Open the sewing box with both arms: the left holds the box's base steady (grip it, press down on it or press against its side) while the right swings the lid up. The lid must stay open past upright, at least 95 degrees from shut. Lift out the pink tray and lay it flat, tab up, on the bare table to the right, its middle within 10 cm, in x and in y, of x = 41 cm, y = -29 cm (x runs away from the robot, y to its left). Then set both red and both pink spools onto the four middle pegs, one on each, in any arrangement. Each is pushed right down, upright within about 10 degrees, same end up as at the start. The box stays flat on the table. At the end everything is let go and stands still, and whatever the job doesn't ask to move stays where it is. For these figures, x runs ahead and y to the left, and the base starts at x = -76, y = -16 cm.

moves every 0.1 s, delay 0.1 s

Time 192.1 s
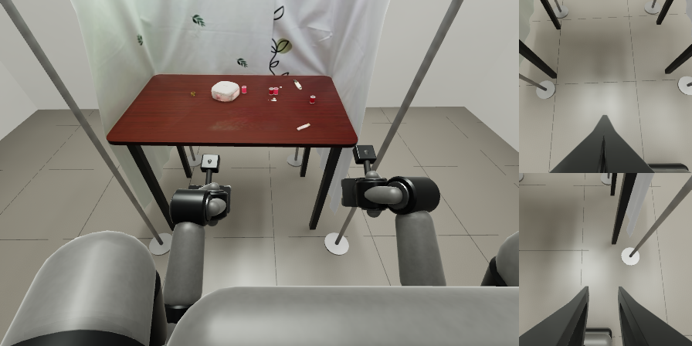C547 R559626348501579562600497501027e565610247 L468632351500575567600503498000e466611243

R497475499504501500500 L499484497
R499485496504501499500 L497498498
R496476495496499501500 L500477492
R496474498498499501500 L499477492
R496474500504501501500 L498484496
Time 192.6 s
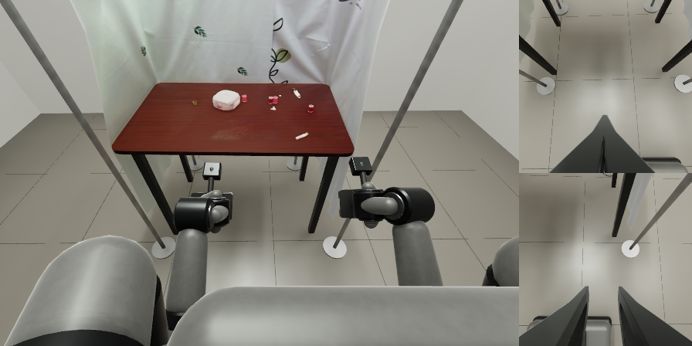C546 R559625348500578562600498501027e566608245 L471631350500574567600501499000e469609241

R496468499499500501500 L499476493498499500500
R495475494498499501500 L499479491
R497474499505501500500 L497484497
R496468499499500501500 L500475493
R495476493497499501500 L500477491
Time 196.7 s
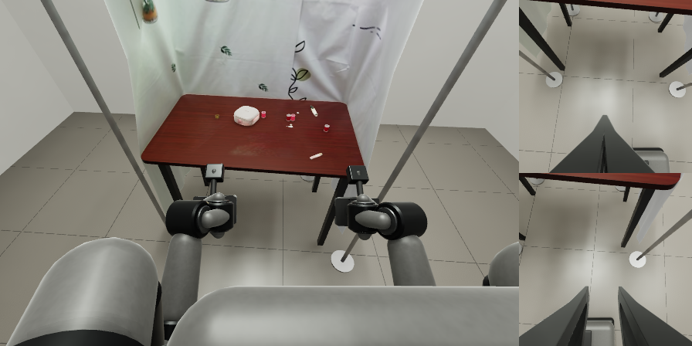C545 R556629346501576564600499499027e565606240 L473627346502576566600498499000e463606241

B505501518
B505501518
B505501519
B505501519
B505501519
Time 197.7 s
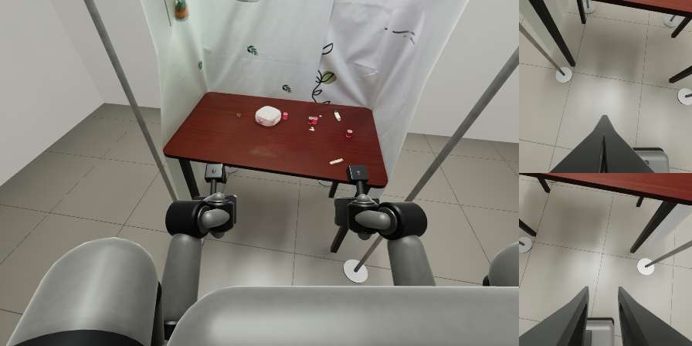C547 R558635343501576564600499500027e567613237 L475634343502576566600498499000e466613237

B505501518
B505501519
B505501519
B505501519
B505501519
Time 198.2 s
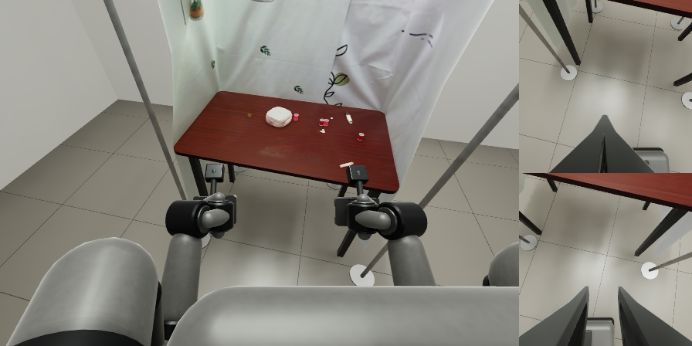C547 R558635343501576564600499500027e567613237 L475634343501576566600498500000e466613237

B505501519
B505501519
B505501518
B505501518
B505501518
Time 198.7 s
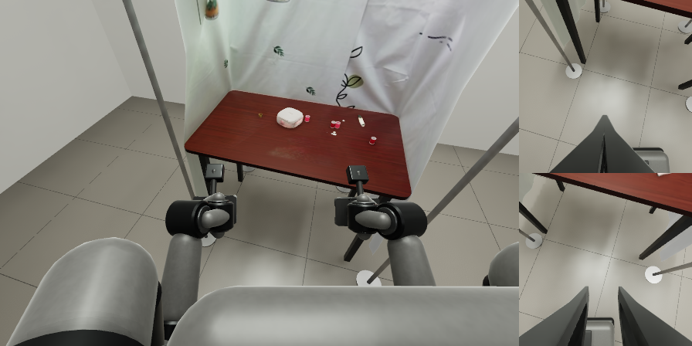C547 R558635343501576564600499500027e567613237 L475634343501576566600498500000e466613237

B505501519
B505501519
B505501519
B505501519
B506501519
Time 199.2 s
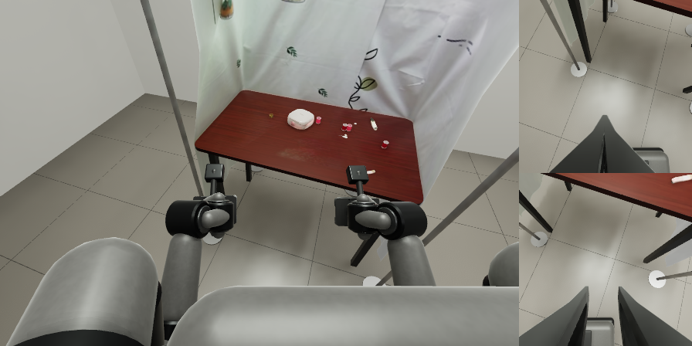C547 R556636344501576564600499499027e565613238 L473634344502576565600498499000e464613238

B506501519
B506501519
B505501518
B505501518
B505501518
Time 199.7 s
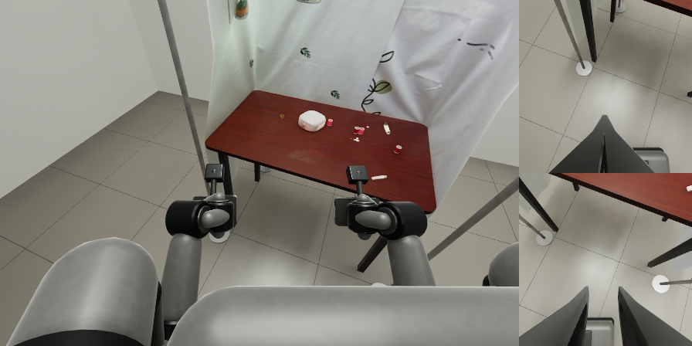C546 R556635346501576564600499500027e566612241 L473633346501576566600498500000e464612240

B505501519
B505501519
B505501519
B505501519
B505501519
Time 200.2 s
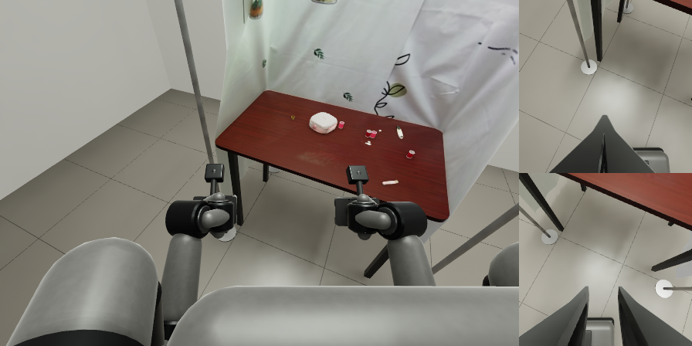C547 R556636344501576564600499500027e565613238 L473634344501576566600498500000e464613238

B505501519
B506501519
B506501518
B506501518
B505501518
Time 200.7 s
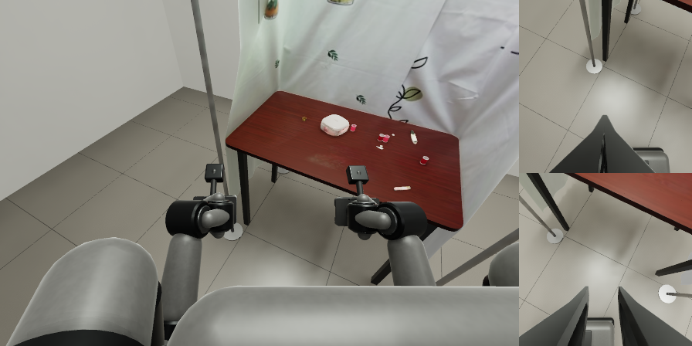C547 R555636344501576564600499500027e565613239 L472634344501576566600498500000e464613238

B505501519
B505501519
B505501519
B505501519
B509501510
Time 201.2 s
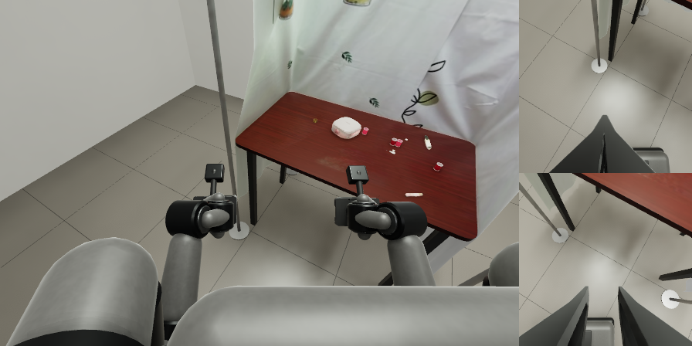C547 R556636344501576564600499500027e565613238 L473634344501576565600498500000e464613238

B513501502
B517500496
B519500494
B520500492
B520501492
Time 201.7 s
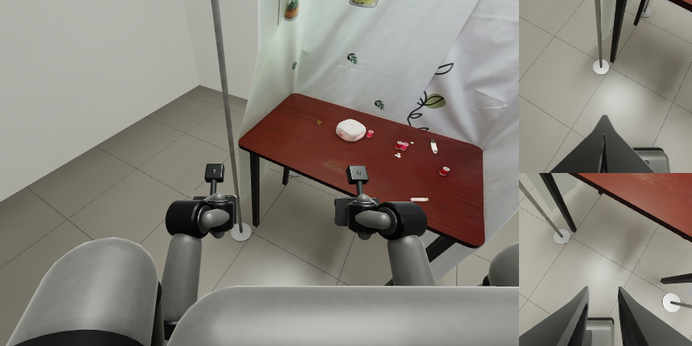C546 R558635346503576564600499497027e564612240 L475633348503576565600498497000e463612243

B520501492
B520501492
B520501492
B519500492
B519500492
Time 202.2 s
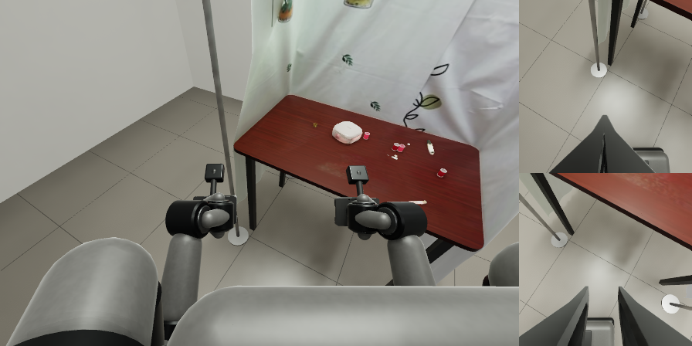C547 R555637347502576564600499498027e562615242 L471636349502576565600498498000e461615243

B519500492
B520501492
B520501492
B520501492
B520501492
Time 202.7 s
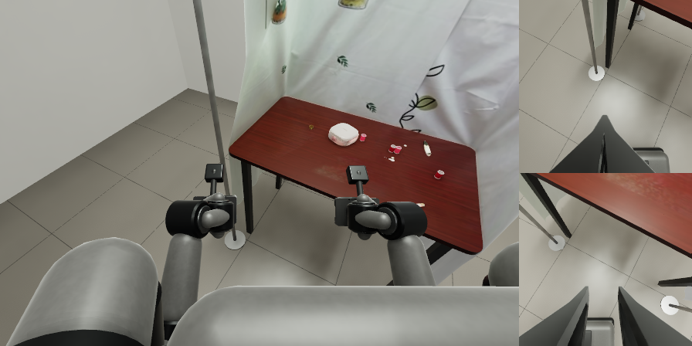C546 R558633346502576564600499498027e565611241 L475632348502576565600498498000e464611242

B519501492
B519501492
B519501492
B519500492
B520500492
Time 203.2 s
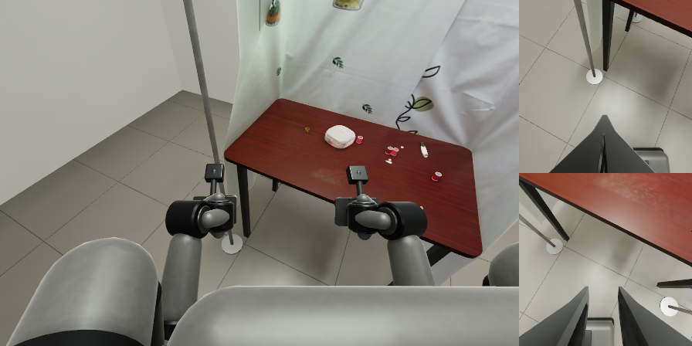C546 R559634346501576564600499499027e567612241 L475633347502576565600498499000e465612241

B520500492
B520501492
B520501492
B519501491
B519501491
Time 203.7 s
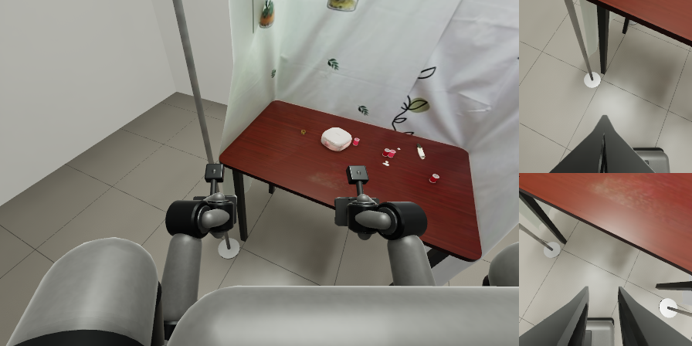C546 R557635345502576564600499498027e565613239 L474634346502576565600498498000e463613241

B519501492
B520501492
B520501492
B520500492
B520500492
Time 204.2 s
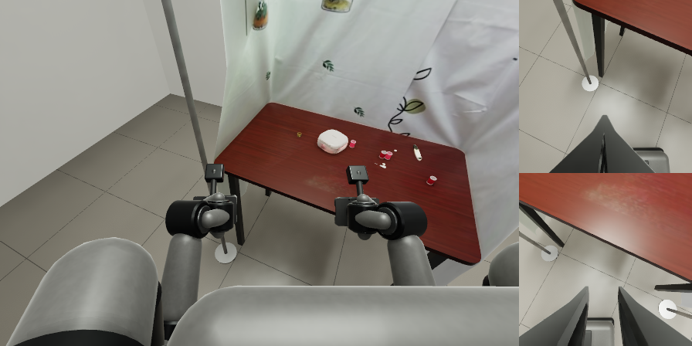C546 R558635345502576564600499498027e565613239 L474634346502576565600498498000e464613241

B519500492
B519501492
B519501492
B519501492
B520501492
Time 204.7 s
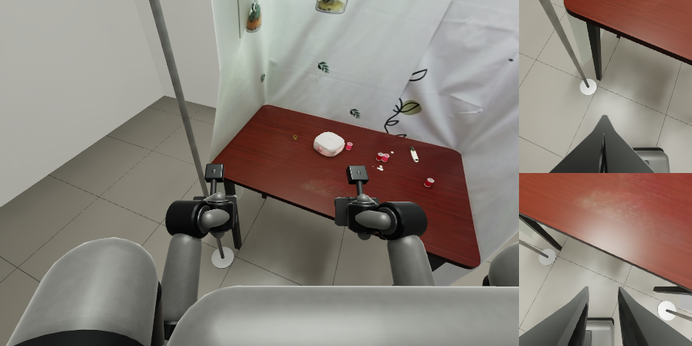C546 R558636346501576564600499500027e567613240 L475634345501576565600498500000e466613240

B520501492
B520501492
B520501492
B519501492
B519501492
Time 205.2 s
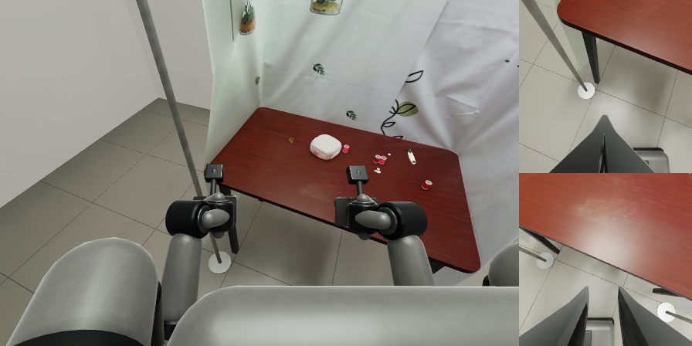C546 R559635345501576564600499500027e567613240 L476634345502576565600498499000e466613240

B519501492
B519501492
B520500492
B520500492
B520500492
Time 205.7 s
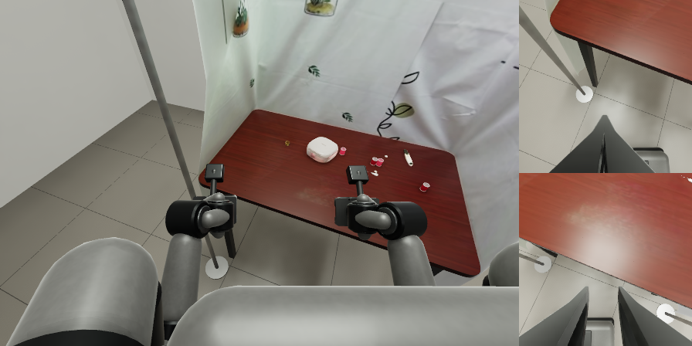C545 R558637348501576564600499500027e567615243 L475636348502576565600498500000e466615243

B519501492
B519501492
B519501492
B519501492
B520501492
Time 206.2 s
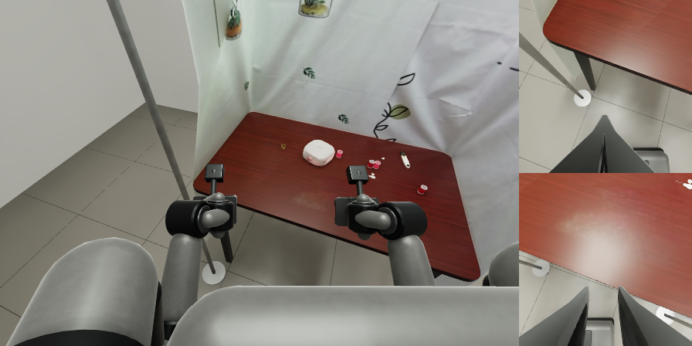C546 R560633343502576564600499499027e568610237 L477631343502576565600498499000e467610238

B520501492
B520501492
B519501492
B519501492
B519501491
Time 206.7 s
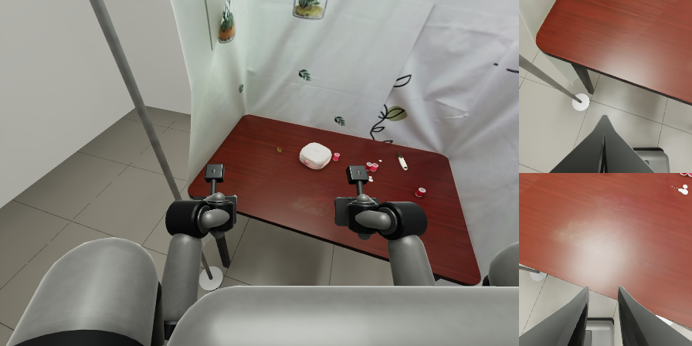C546 R554634345502576564600499498027e562612240 L471633346502576565600498498000e461612241

B519501491
B519501492
B519501492
B520501492
B520501492
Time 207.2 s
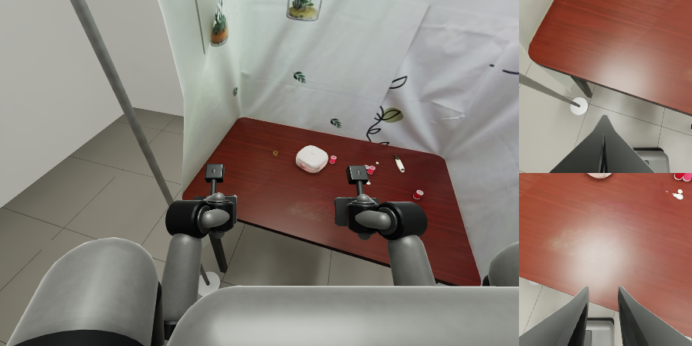C546 R557636344502576564600499498027e564613238 L474634345503576565600498498000e463613240

B520501492
B520501492
B519500492
B519500492
B519501492
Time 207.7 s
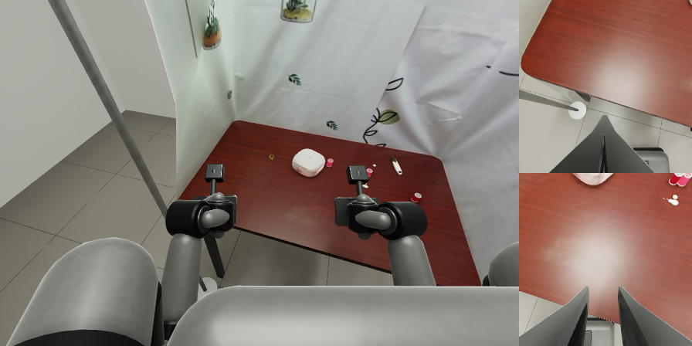C547 R557630343502576564600499498027e564607237 L474628344502576565600498498000e463607238

B519501492
B519501492
B519501492
B519501492
B520501492
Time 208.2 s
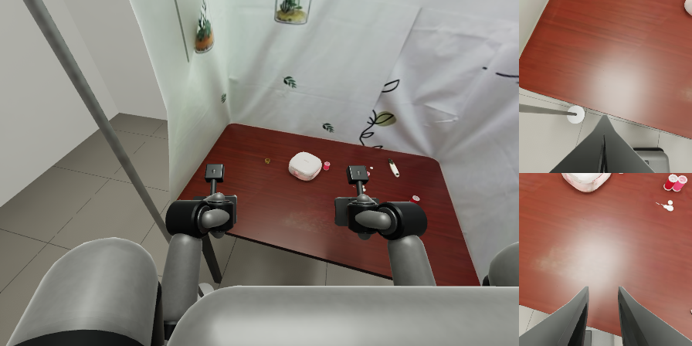C546 R555634345503576564600499496027e560612239 L472633348504576565600498496000e459612243

B520501492
B520501492
B519501492
B519501492
B519501492
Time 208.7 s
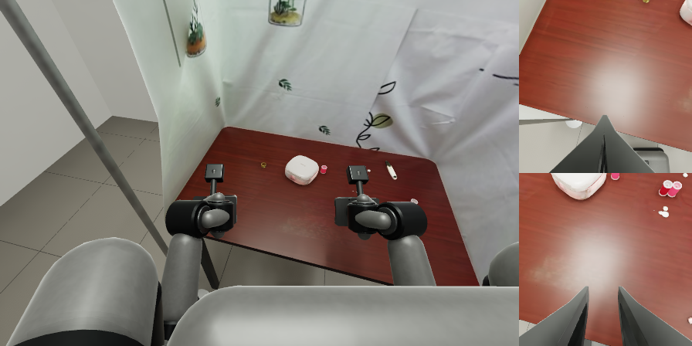C546 R558635345502576564600499498027e566612239 L475633346502576565600498498000e464612241

B519501492
B519501492
B519501492
B519501492
B520501492
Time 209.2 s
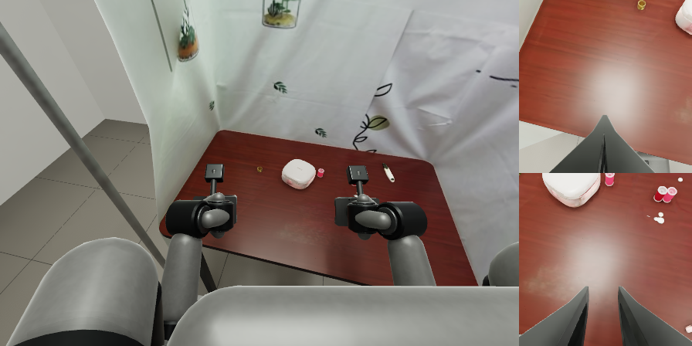C546 R559639347502576564600499498027e565616242 L475637349503576565600498498000e464616244

B520501492
B520501492
B519501492
B519501492
B519501491
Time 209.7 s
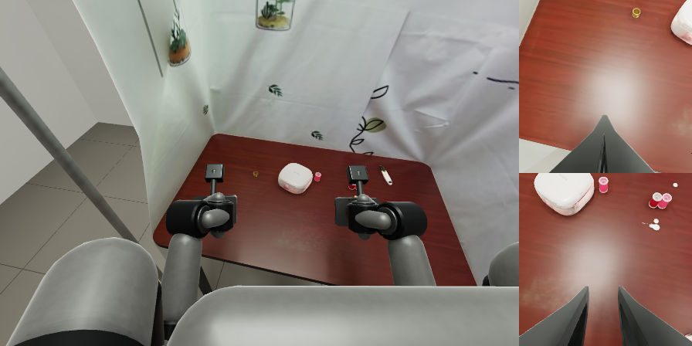C546 R565635345501576564600499499027e573612239 L481633346502576565600498499000e472612240

B519501491
B519501492
B519501492
B519501492
B519501492
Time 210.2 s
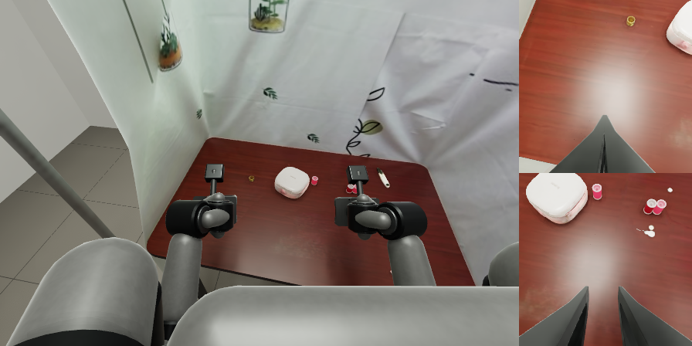C546 R560630344502576564600499498027e567608239 L477629346503576565600498498000e466608240

B519501492
B520501492
B520501492
B520501492
B519501492
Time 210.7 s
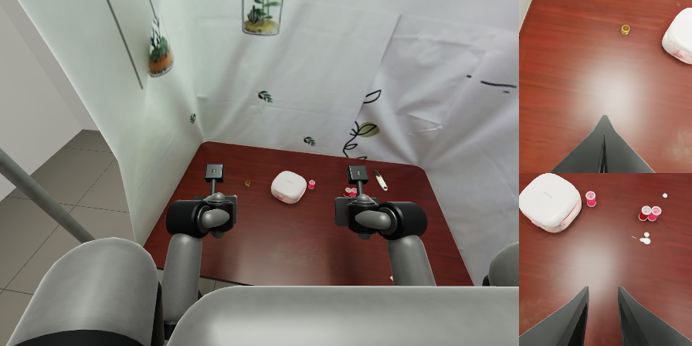C546 R560633342502576564600499499027e568611236 L477632343502576565600498499000e467611237

B519501492
B519501492
B519501492
B519501492
B519501492
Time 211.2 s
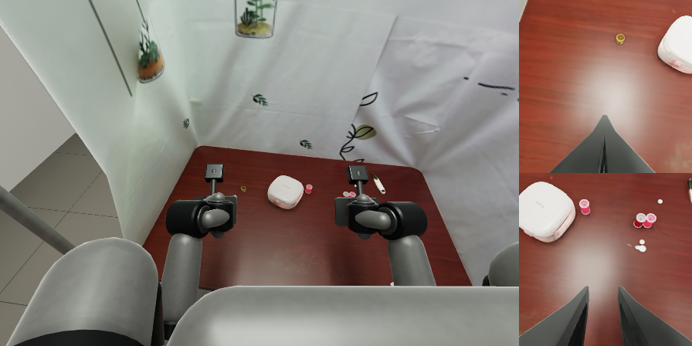C547 R559637343502576564600499499027e567614238 L476635344502576565600498499000e466614239

B519501492
B519501492
B519501492
B519501492
B519501492
